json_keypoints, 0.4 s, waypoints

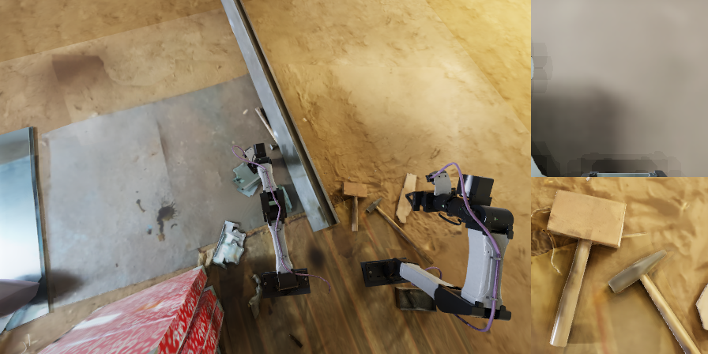R 271 -274 418, 45 0 -89, 0 -100 0, 90. L 603 323 19, 35 25 -90, 58 -81 0, 16. Camera 147 304 1204, 30 -3 -95, -10 -100 0
{"right": {"points": [216.8, -274.1, 525.6, 270.7, -219.5, 418.3, 270.3, -329.1, 418.3]}, "left": {"points": [560.4, 292.8, 127.2, 613.0, 308.2, 18.9, 592.1, 337.6, 19.0]}}

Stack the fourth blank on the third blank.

{"right": {"points": [216.6, -274.1, 525.7, 270.5, -219.3, 418.4, 270.2, -328.9, 418.3]}, "left": {"points": [565.8, 293.6, 134.3, 618.6, 317.2, 28.7, 607.0, 333.5, 28.4]}}
